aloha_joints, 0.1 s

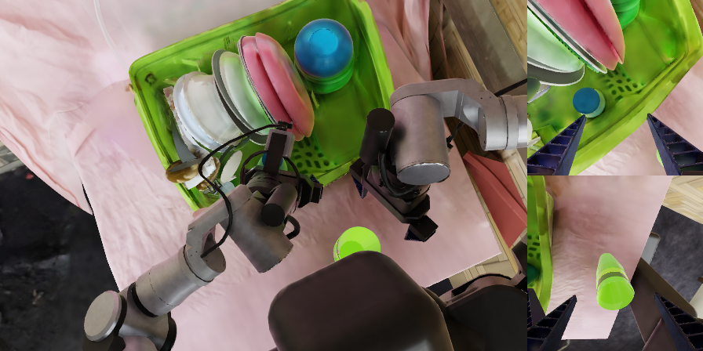R joints -102 -92 81 -136 -117 80 49, 193 -214 251, -18 0 -98, -95 -27 18, 100. L joints -55 19 -47 -115 36 89 47, 347 -112 164, 36 -46 -81, -63 -76 15, 79. Camera 134 48 1278, 20 -10 -97, -44 -90 0
[-0.958, 0.338, -0.823, -1.999, 0.624, 1.551, 0.816, 0.77, -1.772, -1.611, 1.416, -2.370, -2.050, 1.400, 0.855, 0.97]

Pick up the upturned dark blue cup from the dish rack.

[-0.986, 0.283, -0.845, -1.940, 0.552, 1.621, 0.715, 0.76, -1.772, -1.611, 1.416, -2.370, -2.050, 1.400, 0.855, 0.97]
